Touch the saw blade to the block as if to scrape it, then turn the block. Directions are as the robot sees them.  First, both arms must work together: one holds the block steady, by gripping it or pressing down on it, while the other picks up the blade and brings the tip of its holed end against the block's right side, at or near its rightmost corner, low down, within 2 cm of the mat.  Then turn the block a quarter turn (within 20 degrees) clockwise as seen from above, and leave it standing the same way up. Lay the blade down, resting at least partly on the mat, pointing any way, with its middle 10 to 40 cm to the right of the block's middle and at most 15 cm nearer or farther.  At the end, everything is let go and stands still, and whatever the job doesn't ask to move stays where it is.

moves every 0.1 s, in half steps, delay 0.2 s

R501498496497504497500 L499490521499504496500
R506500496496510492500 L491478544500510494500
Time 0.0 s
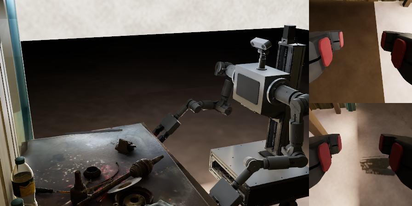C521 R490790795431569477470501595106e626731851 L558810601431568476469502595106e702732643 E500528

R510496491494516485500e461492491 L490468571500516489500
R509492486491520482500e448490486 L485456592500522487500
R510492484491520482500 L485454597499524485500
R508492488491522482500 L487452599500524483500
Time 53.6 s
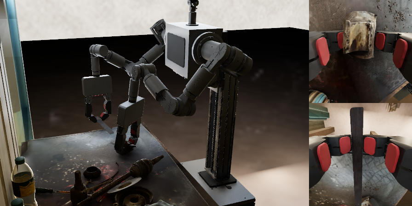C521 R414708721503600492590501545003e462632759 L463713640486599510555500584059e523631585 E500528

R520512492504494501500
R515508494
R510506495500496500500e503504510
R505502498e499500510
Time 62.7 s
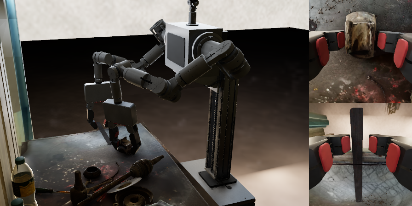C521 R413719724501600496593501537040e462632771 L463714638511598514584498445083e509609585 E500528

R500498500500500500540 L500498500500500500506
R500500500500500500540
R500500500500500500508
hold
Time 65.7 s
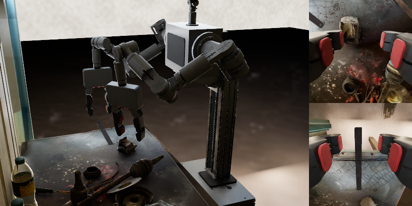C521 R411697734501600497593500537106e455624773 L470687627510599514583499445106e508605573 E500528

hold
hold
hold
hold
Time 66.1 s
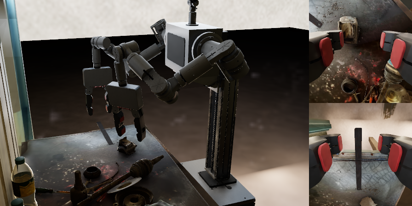C521 R411697734501600497593500536106e455624774 L471687627511598514583499445106e508605572 E500528

hold
hold
hold
hold
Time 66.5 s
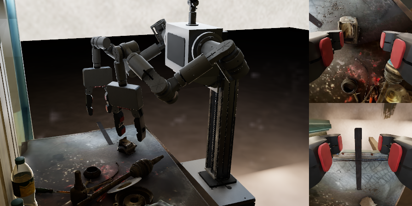C521 R411697734501600497593500537106e455624774 L471687627511598514583499445106e508605572 E500528

hold
hold
hold
hold
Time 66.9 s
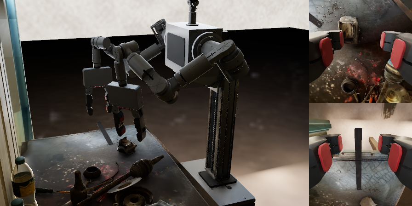C521 R411697734501600497593500537106e455624774 L471687627511598514583499445106e508605572 E500528

hold
hold
hold
hold
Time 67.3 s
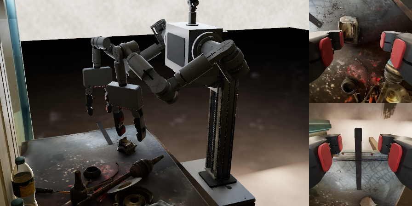C521 R411697734501600497593500537106e455624774 L471687627511598514583499445106e508605572 E500528

done
